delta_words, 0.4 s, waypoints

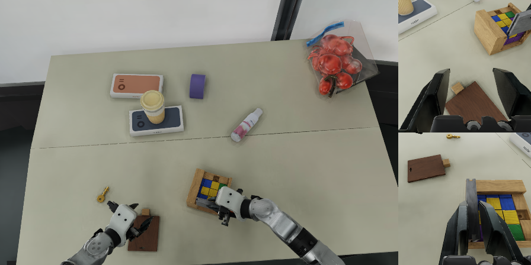R 15 951 234, -83 49 25, 29 0 96, 12. L -168 936 207, 54 53 66, 78 0 -63, 50. Camera 1058, -2 90 43, 100 2 0

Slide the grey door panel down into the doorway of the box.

R right 4 down 11 tipaway 0 close 12 L right 0 close 1
